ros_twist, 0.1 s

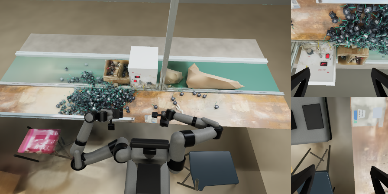R 313 -104 130, 1 13 -99, 99 -12 0, 81. L 278 257 347, 56 0 -83, -2 100 -1, 89. Camera -178 6 1326, 51 4 -86, 6 -100 -1

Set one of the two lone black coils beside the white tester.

right_twist: {linear: {x: 0.019, y: 0.067, z: -0.002}, angular: {x: 0.15, y: -0.10, z: -0.17}}
right_gripper: {position: 0.075}
left_twist: {linear: {x: 0.000, y: 0.000, z: 0.000}, angular: {x: 0.00, y: 0.00, z: 0.00}}
left_gripper: {position: 0.089}
